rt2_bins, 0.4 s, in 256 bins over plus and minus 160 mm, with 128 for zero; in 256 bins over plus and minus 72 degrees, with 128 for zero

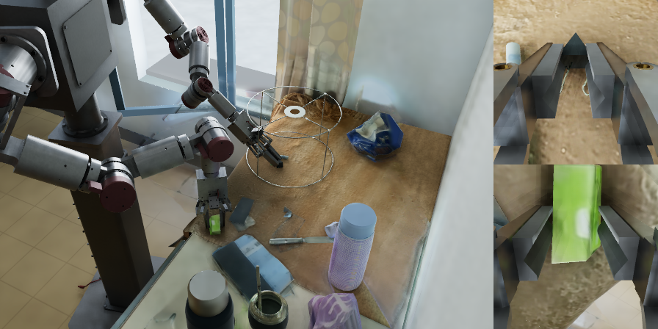R 376 -130 21, 0 1 -100, -94 -34 -1, 32. L 513 183 31, 74 -17 -65, -22 -98 0, 15. Camera 650 -1019 1041, -15 75 -65, 98 19 0

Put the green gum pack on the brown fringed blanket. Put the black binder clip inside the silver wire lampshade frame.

0 128 128 128 128 128 128 36 129 128 129 128 127 128 150
